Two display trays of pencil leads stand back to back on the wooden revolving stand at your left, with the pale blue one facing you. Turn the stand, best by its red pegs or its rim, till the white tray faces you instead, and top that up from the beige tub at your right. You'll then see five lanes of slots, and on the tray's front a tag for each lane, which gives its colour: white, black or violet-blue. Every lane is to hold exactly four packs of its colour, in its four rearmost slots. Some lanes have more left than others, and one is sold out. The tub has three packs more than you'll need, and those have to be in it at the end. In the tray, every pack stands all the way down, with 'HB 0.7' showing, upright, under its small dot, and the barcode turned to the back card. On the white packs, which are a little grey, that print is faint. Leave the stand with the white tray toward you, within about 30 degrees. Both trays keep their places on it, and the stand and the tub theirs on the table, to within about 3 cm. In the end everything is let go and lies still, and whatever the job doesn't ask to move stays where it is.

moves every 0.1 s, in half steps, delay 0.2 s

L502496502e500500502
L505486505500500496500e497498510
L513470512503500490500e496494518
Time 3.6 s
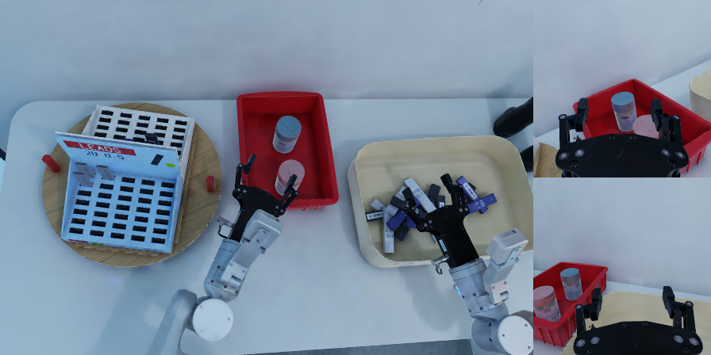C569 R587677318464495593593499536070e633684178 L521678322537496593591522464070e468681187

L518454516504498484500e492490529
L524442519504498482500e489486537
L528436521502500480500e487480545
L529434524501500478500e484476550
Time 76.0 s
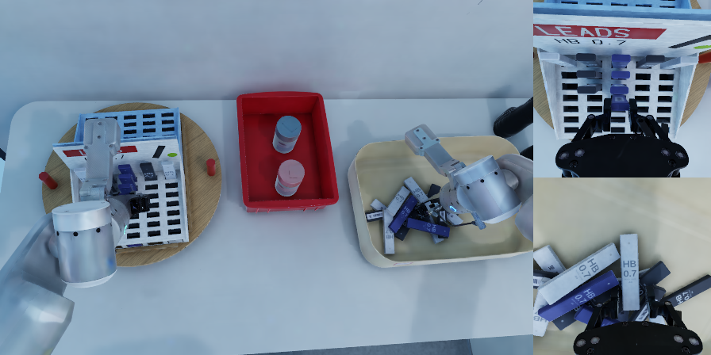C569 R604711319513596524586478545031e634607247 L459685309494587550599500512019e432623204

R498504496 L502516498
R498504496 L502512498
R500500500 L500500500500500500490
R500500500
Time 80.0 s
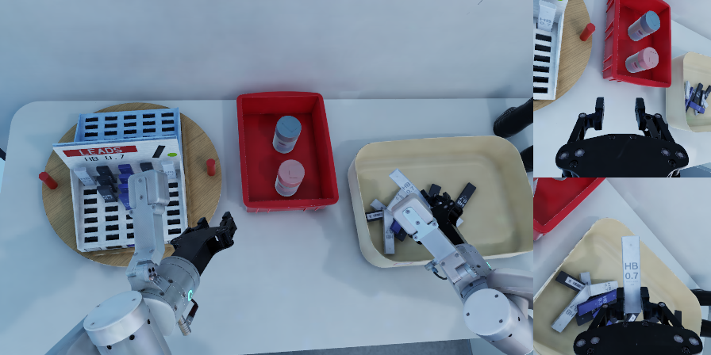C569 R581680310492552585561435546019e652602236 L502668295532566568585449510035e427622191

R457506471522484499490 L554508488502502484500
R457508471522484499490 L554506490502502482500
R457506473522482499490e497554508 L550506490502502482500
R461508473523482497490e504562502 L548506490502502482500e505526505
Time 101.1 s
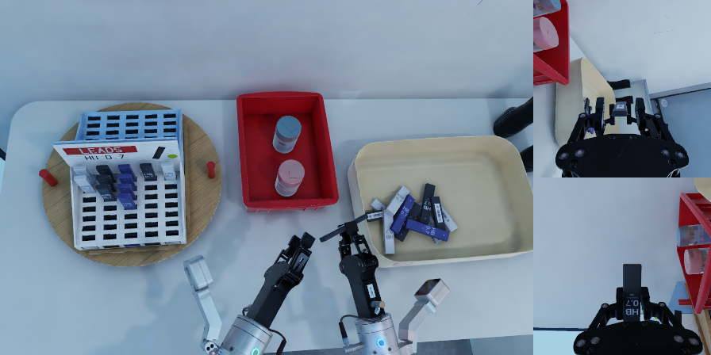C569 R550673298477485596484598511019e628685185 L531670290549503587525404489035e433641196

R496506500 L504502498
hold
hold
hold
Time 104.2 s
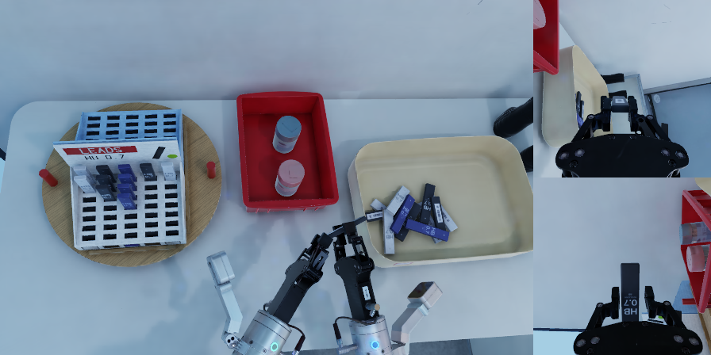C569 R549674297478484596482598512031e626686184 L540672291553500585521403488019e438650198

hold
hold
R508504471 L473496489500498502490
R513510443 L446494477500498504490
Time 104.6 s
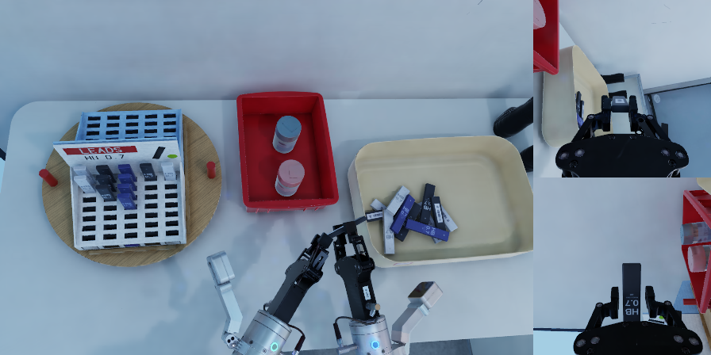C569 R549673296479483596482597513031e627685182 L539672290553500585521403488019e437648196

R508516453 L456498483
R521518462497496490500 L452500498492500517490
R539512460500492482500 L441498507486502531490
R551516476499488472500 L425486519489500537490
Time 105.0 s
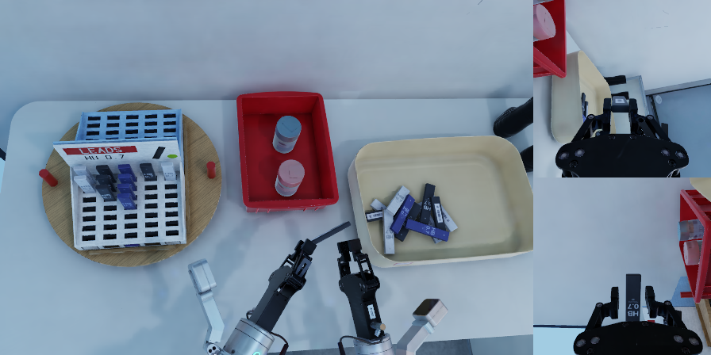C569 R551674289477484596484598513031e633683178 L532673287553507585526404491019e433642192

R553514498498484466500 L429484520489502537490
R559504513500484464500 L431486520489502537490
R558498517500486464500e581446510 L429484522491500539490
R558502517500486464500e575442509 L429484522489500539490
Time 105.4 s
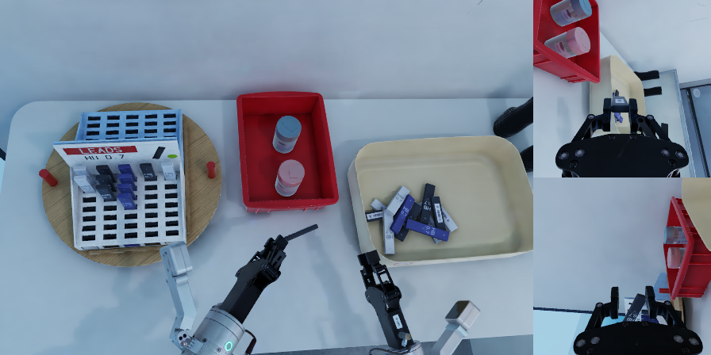C569 R561677287465491593504599511031e649676178 L518673290550529582551414500019e428631187

R559502515500486466500 L431482522489502537490
R559506515498486466500 L431484522489500537490
R556500517500484464500 L429486524489500537490
R556500519500484464515 L433484522490502535490
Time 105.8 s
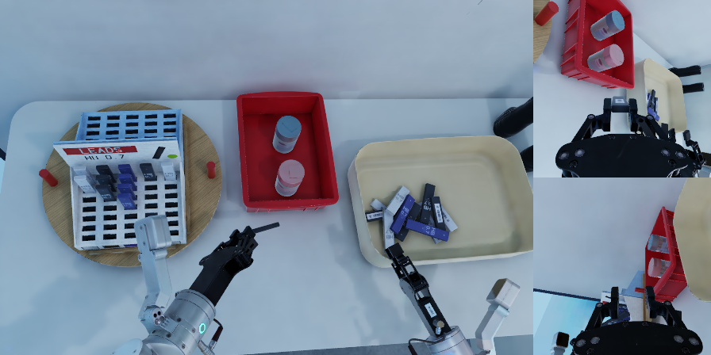C569 R572678290454502589526596511031e663663181 L505672293540550577573431507019e426625184

R556502519500486466515 L433484522490500535490
R554502517500488468510 L437484521490500533490
R552502516500488468500 L443486521490502531490
R552504516500488468500 L443488521492502531490
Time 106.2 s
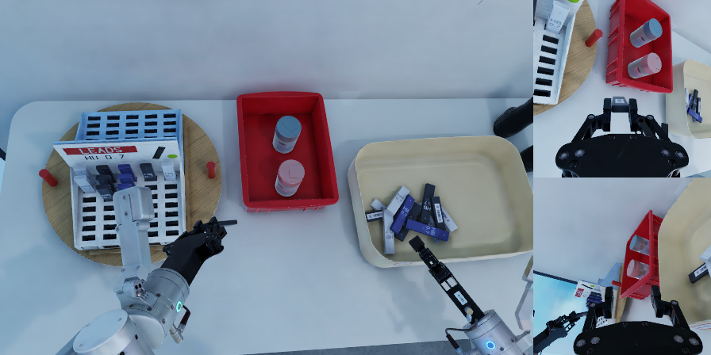C569 R582679293446514583546587515045e673649183 L491671296526566571588453511019e426623186

R552504518500488470500 L447488520492500531490
R550504516499488472500 L449488518490500529490
R548500516501490472500 L455488519491502527490
R544502515501490472500 L459492523491502523490e510512533
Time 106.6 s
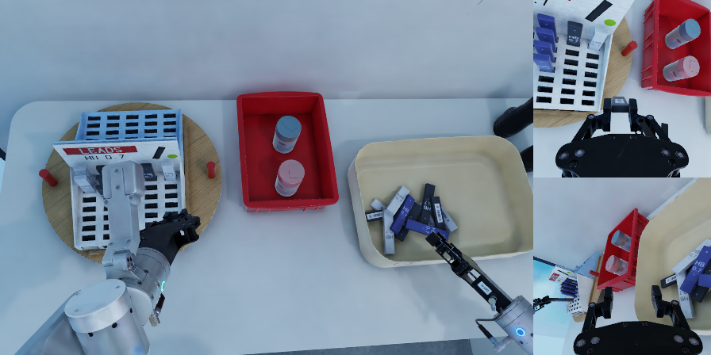C569 R591680295443526578562576520045e678638185 L480671298510575565596475513019e428623191

R542502515499488472500 L463496526491502521490e512514536
R540502515499488472500 L470504531490500515490
R539500515501488472500 L476508531490500513490
R537502513500488470500 L484506534493502509490
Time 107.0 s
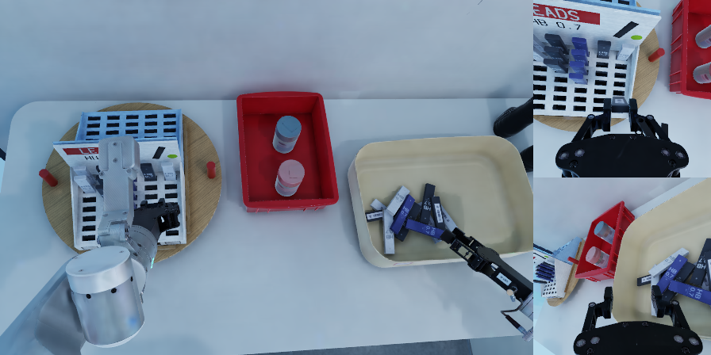C569 R600681297442540571575561526045e680631186 L471671304498581559599493514019e430624198

R535502512500488468500 L488508535493502507490
R533500512502488468500 L492508533494500503490
R531500510502486468500 L494508532494500503490
R527502509500486466500 L494508530494500503490
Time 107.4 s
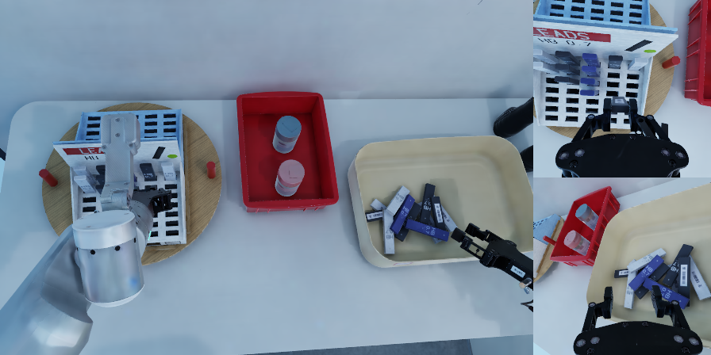C569 R605683298445551566583546533045e680629187 L469672309495583555599497513019e433625205

R523500509500486468500 L495506528
R509496507502492482500 L498502516
R509500505500492482500 L499504512498500502490
R510508501499490476500 L496504514496500502490e508488517
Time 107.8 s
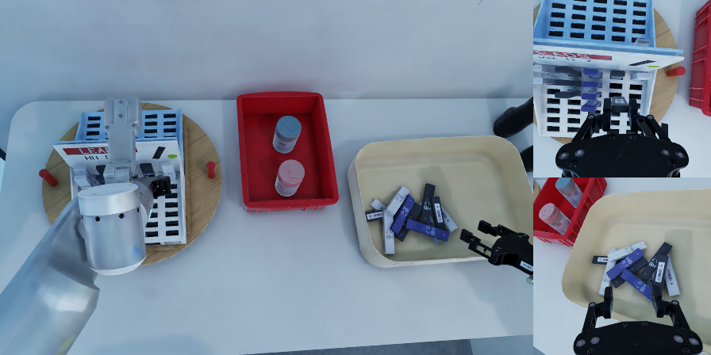C569 R610684299452563561587527541045e680629190 L468674314494585552599499513019e436625210

R507500505500492482500 L496502514e506486515
R508502503500492480500 L496498514
R512504503499488476500 L498502514498500502490
R506500503500490482500 L499504510
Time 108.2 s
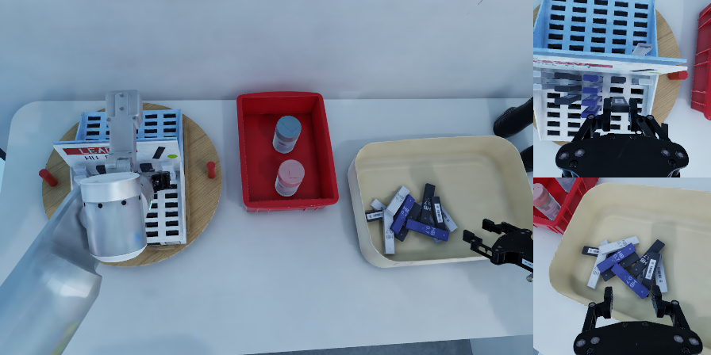C569 R612685299458570558588515546045e679631192 L467675316493586551599500513019e437624212

R505500505502492484500 L499502510
R510506501499492478500 L497502512498502502490
R502502502500494486500 L497502508
R498496504 L500498504
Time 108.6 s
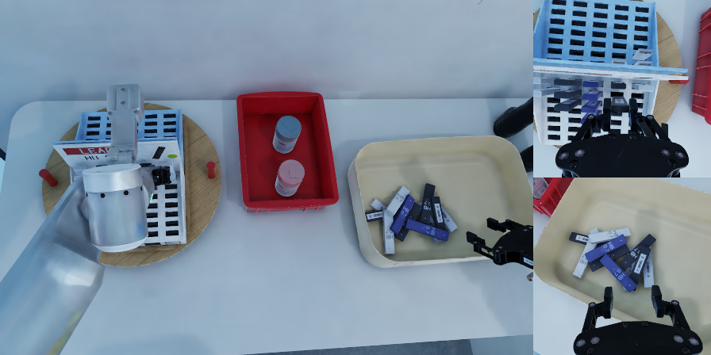C569 R614686299466577554585501552045e678632194 L467676318493587550599501513019e438624214

hold
hold
hold
hold
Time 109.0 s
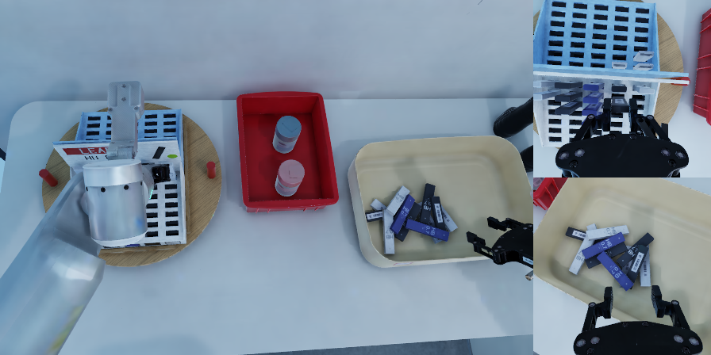C569 R614685300466576555585500553045e677635197 L467675319493587550599501513019e438624215

R498516516492510503484
R496530532485522508484
R487530543484526512489
R489528543485524510500
R491516527491514507500e484510534
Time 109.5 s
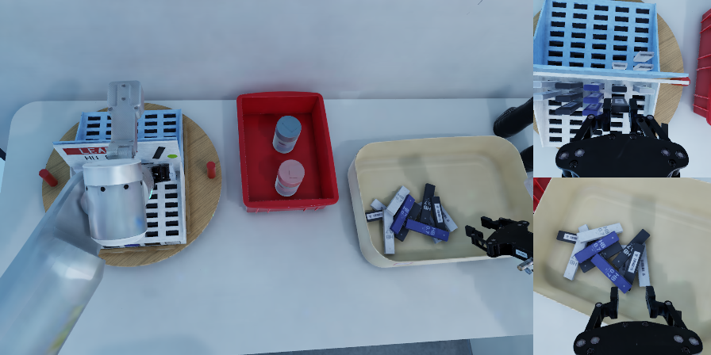C569 R614691304470580552591507541030e674639201 L467675319493587550599501513019e438624215

R491512525491512507500e488496531
R501516528489516505500
R496516530489516505500
R494510515494508503500
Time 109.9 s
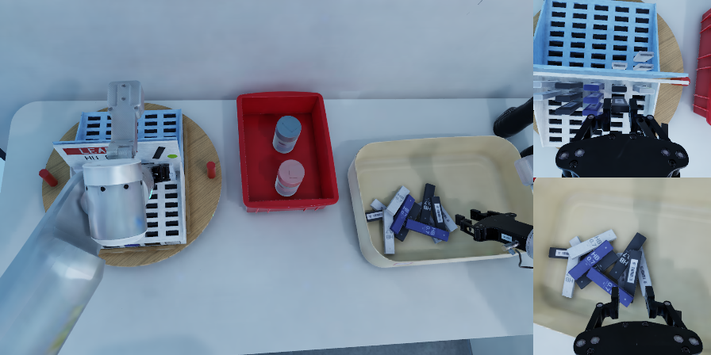C569 R613695310472582549594514530030e670643207 L467675319493587549599501513019e438624215

R494506513496506503500e496488518
R496510514496508503500e498484518
R502508516496508502500
R500506514496508503500
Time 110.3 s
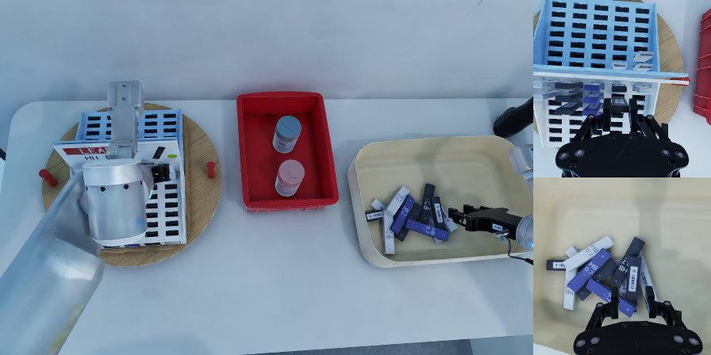C569 R612698312473584547596518523030e668644211 L467675319493587549599501513019e438624215

R496506514496506503500
R498508514496506503500e494490517
R497506512496506502500e496486516
R501500508
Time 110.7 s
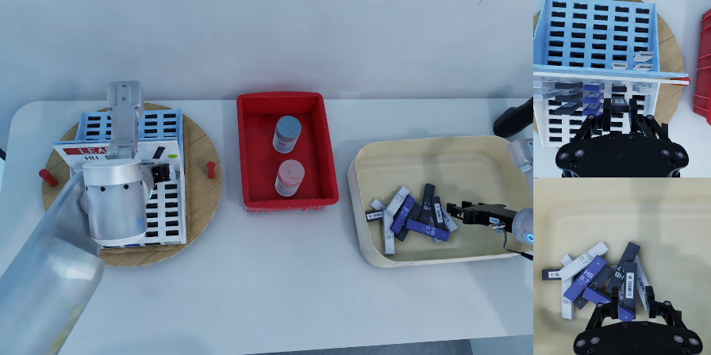C569 R611699315473585545596521518030e666643214 L467675319493587549599501513019e438624215

R500496504
hold
hold
hold
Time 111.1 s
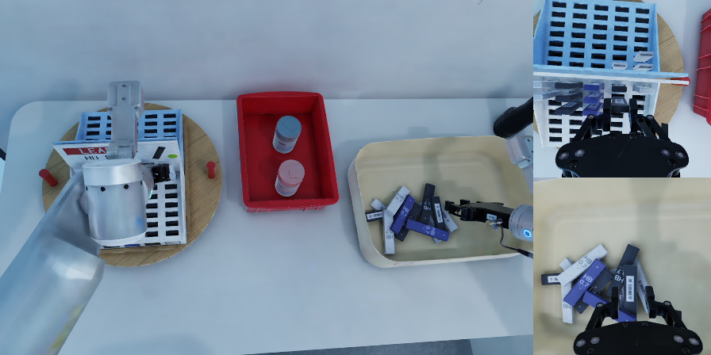C569 R612700315474585545596521516030e665643217 L467675319493587549599501513019e438624215

R495502511497514494500
R489502521493526487500
R473500523492528485500
R473498525492528485500
R473498523493526487500
R477498521495522489500
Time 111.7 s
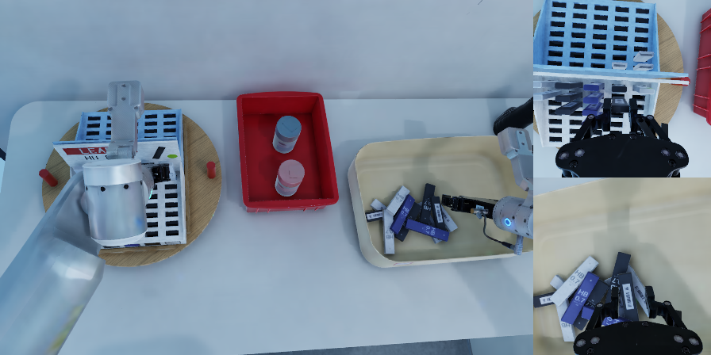C569 R610700320496590543599509492030e657644225 L467675319493587549599501513019e438624215

R482500516495518491500e467480540
R489500511497510496500e487472527
R497494512499508492500
R497496512497514492500
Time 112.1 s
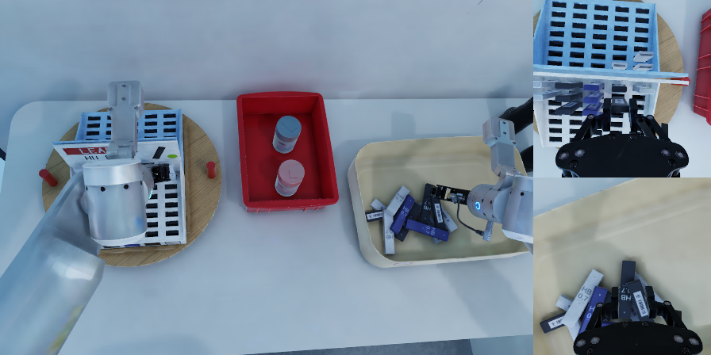C569 R608701323506591540598503480030e650644232 L467675319493587549599501513019e438624215

R486500512495514491500
R486500512497514492500e468476532
R489500509498508496500e483476520
R499494506
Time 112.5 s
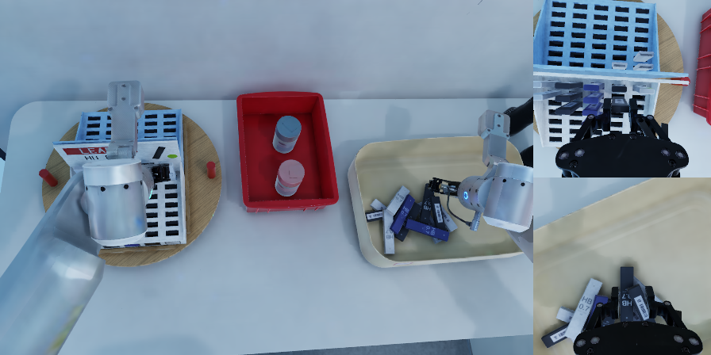C569 R606701324514592537596497471030e646642236 L467675319493587549599501513019e438624215

hold
hold
hold
R500506500
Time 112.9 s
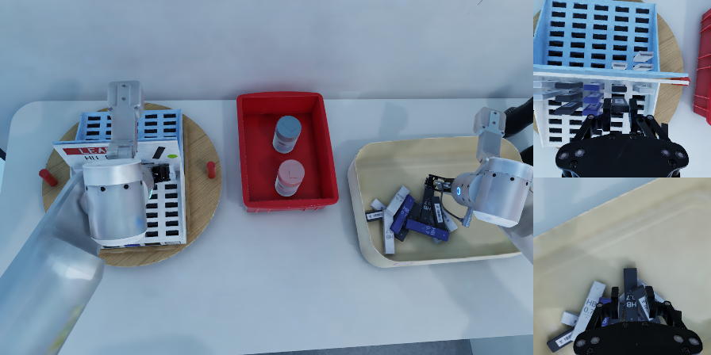C569 R606701325515592537595496470030e645639238 L467675319493587549599501513019e438624215

R500512498
R500514498
R502518498e504488502 L500506500
R502518498498500502500e503484504 L498510502500504498490
R508510501 L498512502
R506510501 L494512499
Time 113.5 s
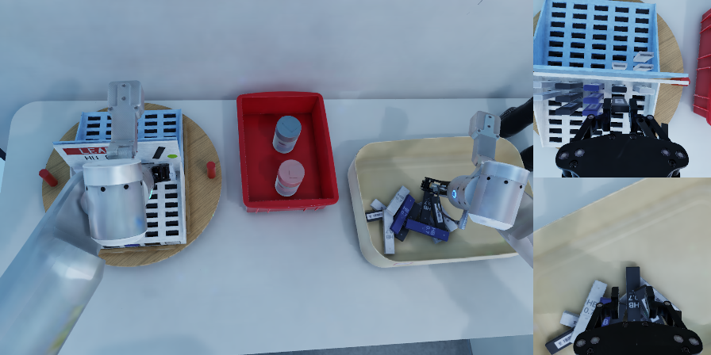C569 R605704324514592536596497471030e645639238 L467676319494586550599501511019e438624215

R502514498 L496512500500502500490
R504516498 L498512500e498490498
R502518496 L496512498e498488498
R502518498e500492502 L496506500
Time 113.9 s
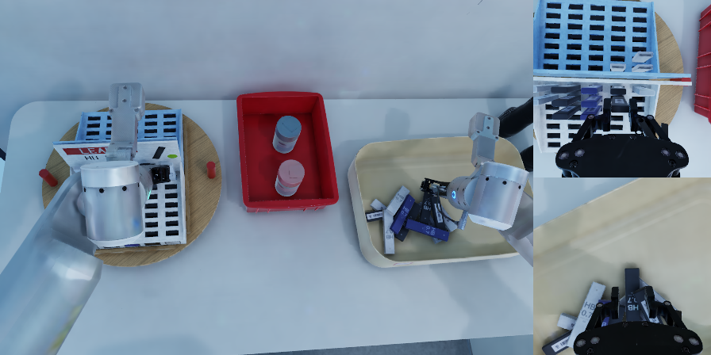C569 R606706325514592536596497471030e645638238 L467678319495587550600500509019e438624215

R500518498e500490504 L498506500
R506512501 L498510500
R506512501 L498514500
R504512500 L498514498
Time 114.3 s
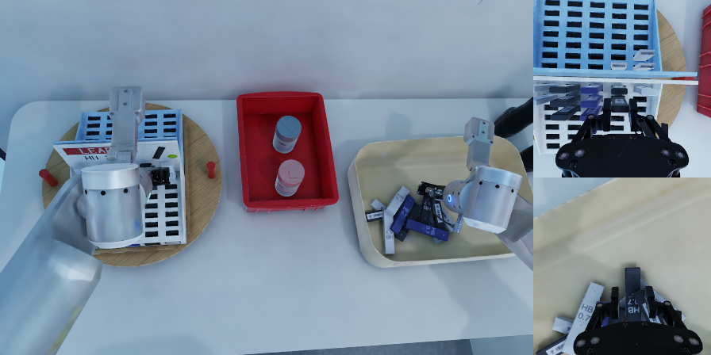C569 R605709324514592536596497471030e645638238 L467679319495586550600501510019e438624214

R504516498 L498514498
R502518498 L498516500
R500518498 L498514500
R500518498 L498514500
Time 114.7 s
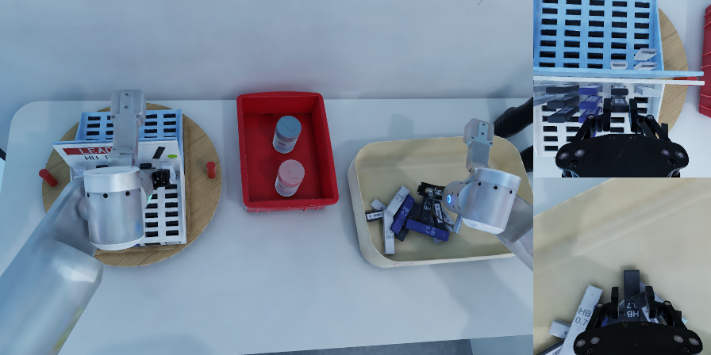C569 R606711325514592536596497471030e645638238 L467682319495586550600501509019e438624214

R500500500 L500500500
R500500500 L500500500
hold
hold
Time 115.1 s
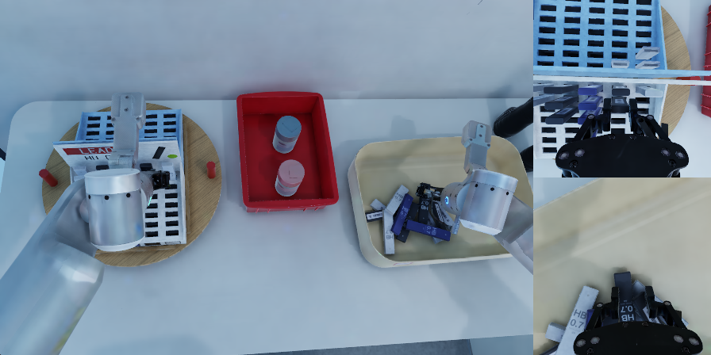C569 R606712325514592536595497470030e645638238 L466683319495587550600501510019e438625214

L502504500
L502510502
L502514500
L500514500
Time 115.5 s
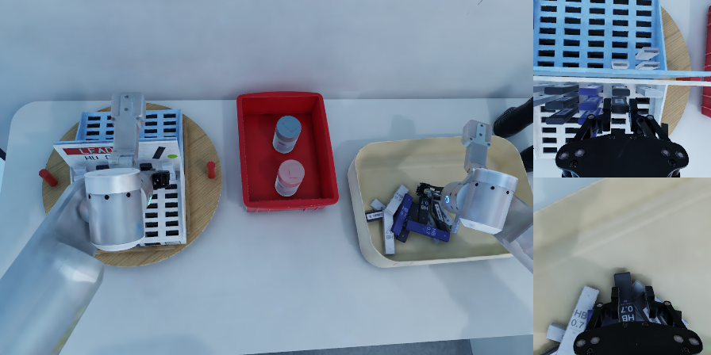C569 R606712325514592536595497470030e645638238 L467683319495586550600501510019e438625214

L500514500
L500514500
L500500500
L500500500
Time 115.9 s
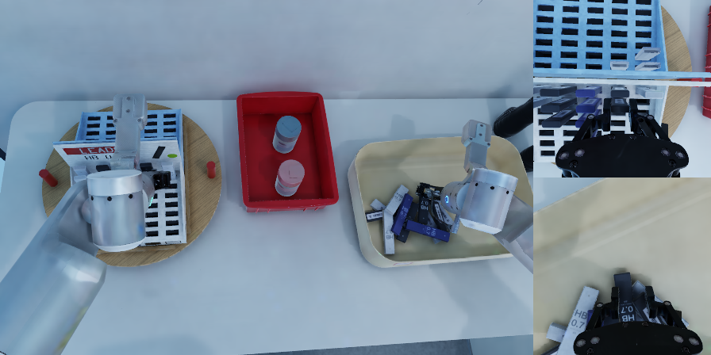C569 R606712325514592536596497471030e645638238 L467684320495586551600500510019e438625214

hold
hold
hold
hold
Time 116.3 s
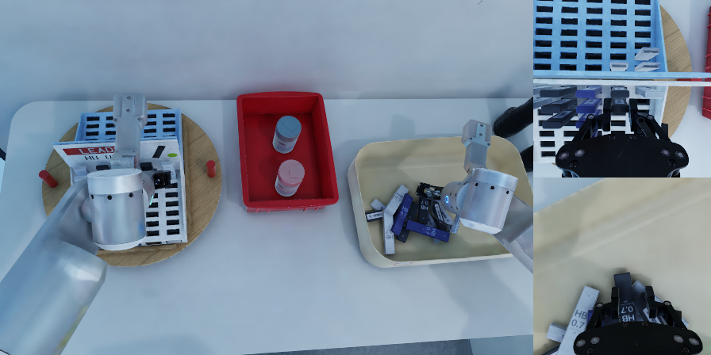C569 R606712325514592536596497471030e645638238 L467684320495586550600500510019e438625215

L500502500502500500514
L500502500502500500508
L500502498500500500506
hold
hold
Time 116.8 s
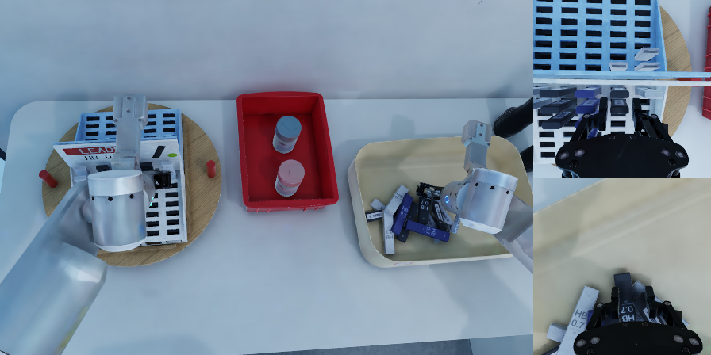C569 R606712325514592536596497471030e645638238 L467685320495586550600500510027e438625215

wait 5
R500476500
R498450500
R497430506
R497428506
R500454504
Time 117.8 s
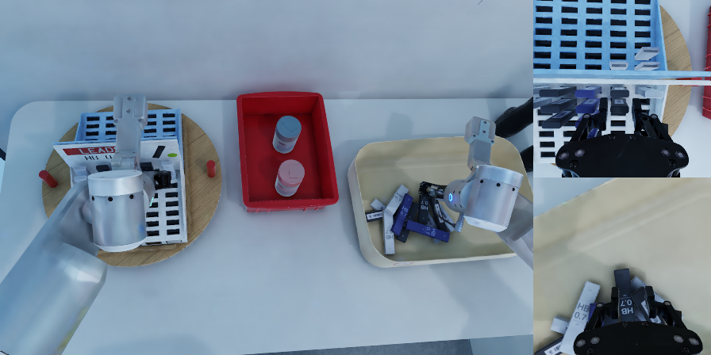C569 R606705324514592535596496471030e645637238 L467685320495586550600501510027e438625214

R500480504
R502496502
hold
hold
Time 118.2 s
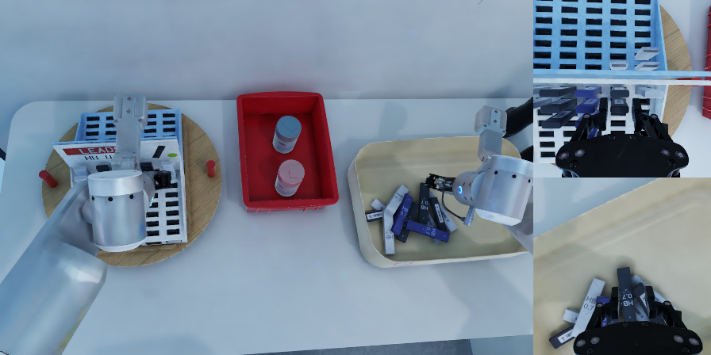C569 R606700325514592536596497471030e646634239 L467685320495586550600501510027e438625214

hold
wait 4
R500504502
R499510506500496498500
R499510506
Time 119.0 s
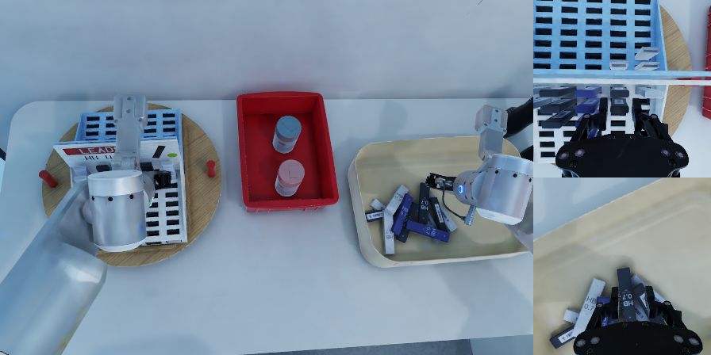C569 R606699325514592536595497470030e646634239 L467685320495586550600501510027e438625214

R499512506498496498500
R499512508
R497510508
R497510508498496498500
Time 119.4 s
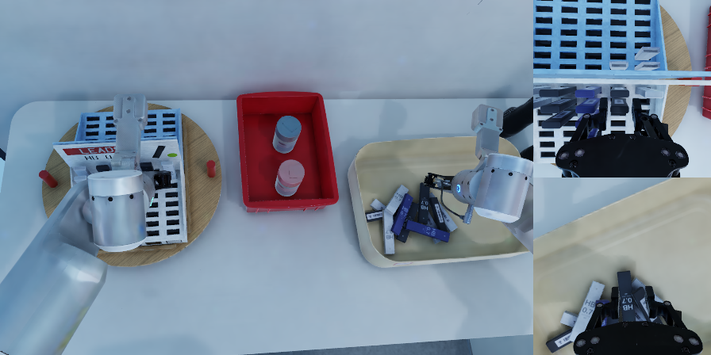C569 R606702326514592536596495473030e645634239 L467685320495586550600501510027e438625214

R497512508e489492509
R497508508e493490507
R499508508500496498500
R497510510
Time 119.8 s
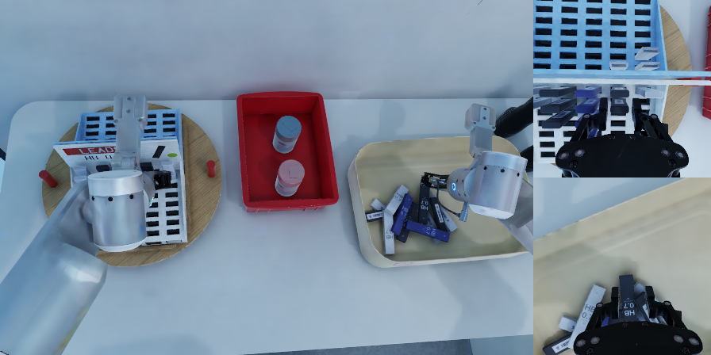C569 R605704328515592535597494475030e643634241 L467685320495586550600501510027e438625214

R499510508498496498500
R497510508
R497510510498496498500
R497508508
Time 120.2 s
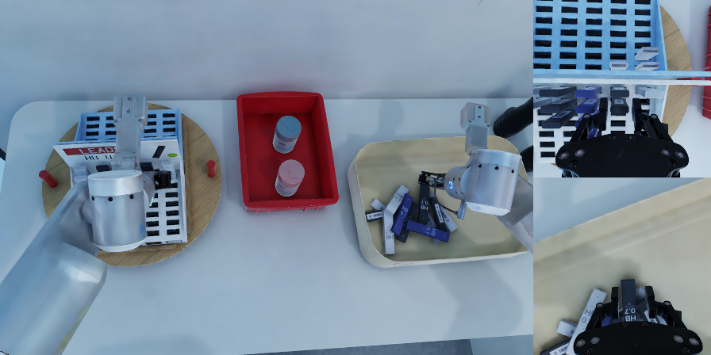C569 R605706329515593535597493478030e641634242 L467685320495586550600501510027e438625214

R499508508
R499512508500498498500
R500512504498496498500
R498514502
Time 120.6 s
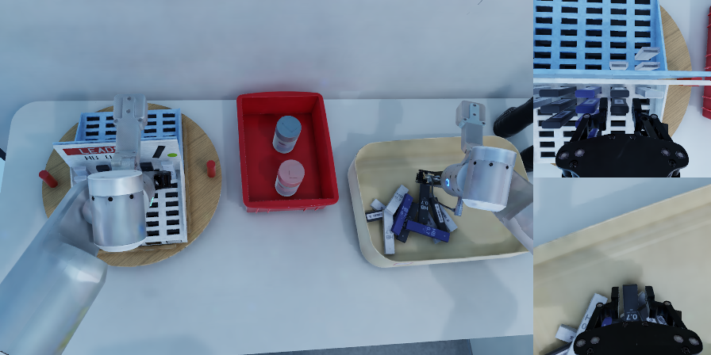C569 R605707331515593534597492479030e639634242 L467685320495586550600501510027e438625214

R500514502
R500514500
R500516498
R500518498
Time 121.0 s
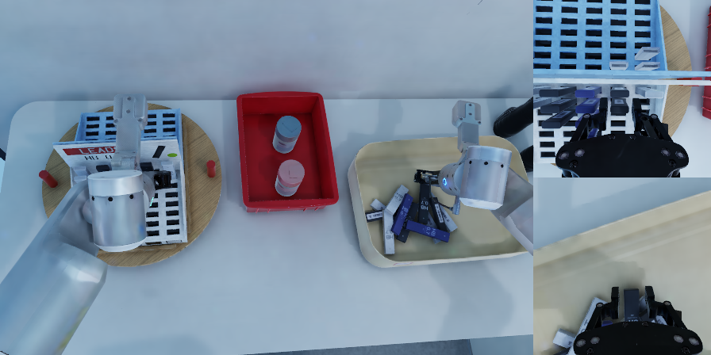C569 R605710331515593534598492481030e638634243 L467685320495586550600501510027e438625214

R500516498
R500518498
R500518500
R500514498
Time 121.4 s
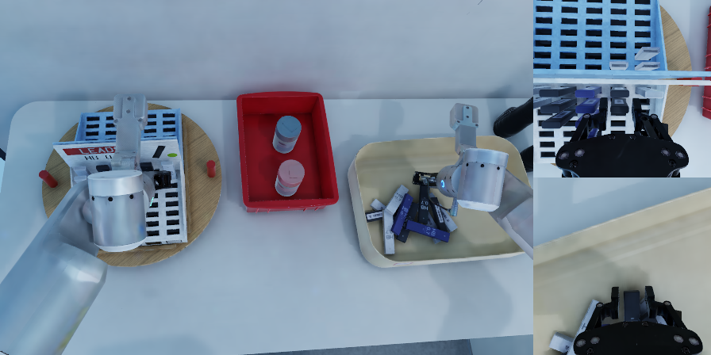C569 R605712331515593534598492481030e638635243 L467685320495586550600501510027e438625214

R501510494
R499510492
R499508488
R500506484
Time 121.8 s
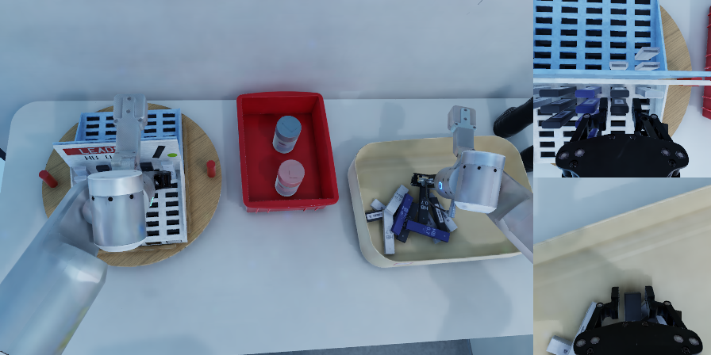C569 R605713331514593534598492481030e638636243 L467685320495586550600501510027e438625214

R500504486
R498504486
R496504485
R495504487
